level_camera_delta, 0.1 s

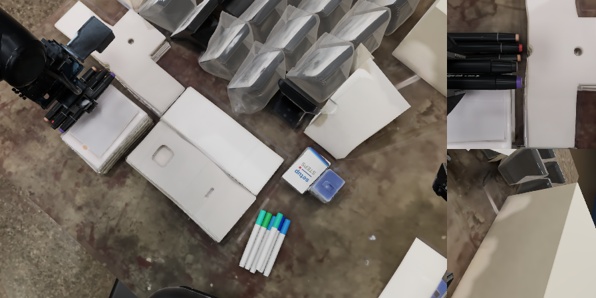R 436 894 126, 8 59 80, 100 0 -9, 107. L -281 990 273, 4 100 4, 76 0 -65, 32. Camera 1093, 0 99 17, 100 0 0

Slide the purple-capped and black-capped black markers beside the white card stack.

L476505519499499502468
